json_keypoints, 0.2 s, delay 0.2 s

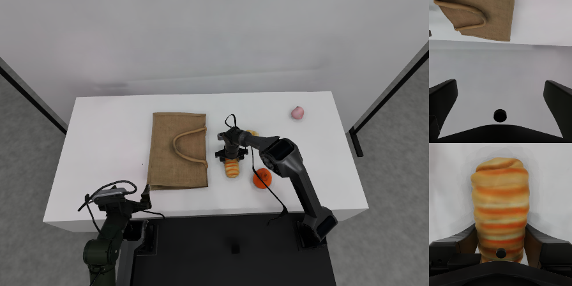R 337 -39 17, -1 -1 -100, -8 100 -1, 56. L 110 302 316, 86 -3 -50, 1 100 -5, 99. Camera -144 33 1092, 47 0 -88, -2 -100 -1
{"right": {"points": [338.5, -37.7, 136.7, 340.0, -76.9, 17.1, 333.9, -1.1, 16.3]}, "left": {"points": [6.3, 306.3, 376.1, 110.1, 362.1, 312.4, 109.5, 242.9, 318.7]}}

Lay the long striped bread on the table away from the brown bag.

{"right": {"points": [336.7, -39.5, 154.0, 336.8, -58.1, 34.2, 332.0, -23.7, 33.9]}}
